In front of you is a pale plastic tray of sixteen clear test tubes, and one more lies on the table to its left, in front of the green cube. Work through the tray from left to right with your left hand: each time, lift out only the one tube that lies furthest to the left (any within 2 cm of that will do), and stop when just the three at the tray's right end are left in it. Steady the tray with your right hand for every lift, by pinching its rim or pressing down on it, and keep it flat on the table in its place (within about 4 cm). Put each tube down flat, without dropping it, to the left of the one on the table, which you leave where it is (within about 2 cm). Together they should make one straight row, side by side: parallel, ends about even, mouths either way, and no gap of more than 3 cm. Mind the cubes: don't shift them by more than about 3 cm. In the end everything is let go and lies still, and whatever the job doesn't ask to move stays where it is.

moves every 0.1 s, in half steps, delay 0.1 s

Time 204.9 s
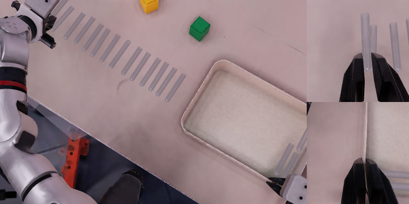C575 R558719269436564542545487588004e577683205 L446721358527576559582514445011e444675286

L478490501
L479490500
L478490501
L479490500
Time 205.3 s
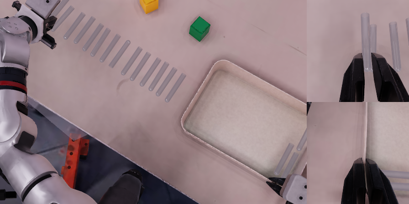C575 R558719269436564542545487588004e577683205 L446721358526577559582514444011e444675286

L478490501
L478490501
L478490501
L479492500
L479492500
L473490497
L467488493
L470496496
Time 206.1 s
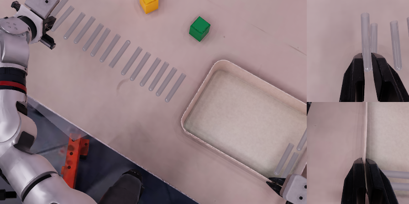C575 R558719269436564542545487588004e577683205 L445721357526577558582515445011e444675286

L478502501
L479514503
L474520503
L474518503
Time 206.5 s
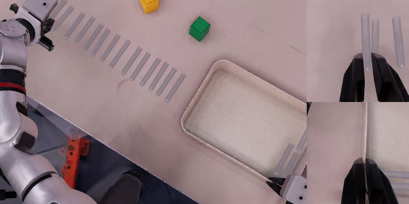C575 R558719269436564542545487588004e577683205 L445723357527576559582513445011e445676286

L470512500501494502490
L471512498499494503490
L475512496
L475514496500496504490
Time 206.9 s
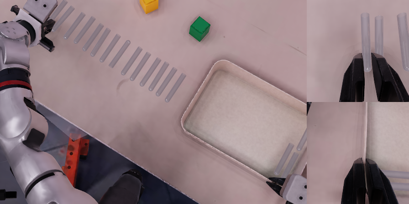C575 R558719269436564542545487588004e577683205 L444726358527576559583513445011e448677288

L475514496
L477512497
L476506497499494503490
L476504495497494504490
